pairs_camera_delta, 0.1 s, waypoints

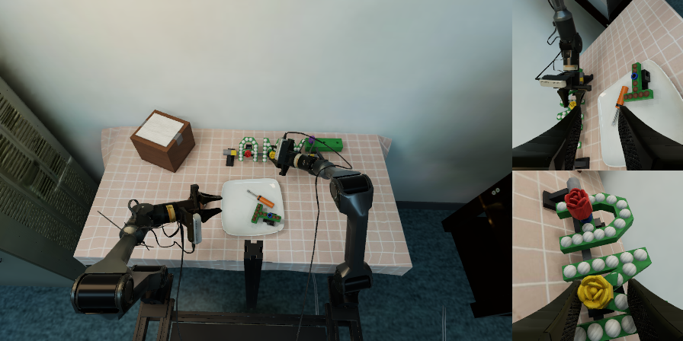R 72 -68 1162, -66 -26 71, 23 -96 -14, 43. L -120 106 895, 87 -13 48, -3 95 30, 34. Camera 1019, 2 -54 -84

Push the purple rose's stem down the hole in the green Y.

R: position x=+20 y=+12 z=-19 rotation rx=+0.0 ry=-0.3 rz=-0.5 grip=+1 | L: position x=+1 y=+0 z=-1 rotation rx=+0.2 ry=+0.1 rz=+0.2 grip=+1
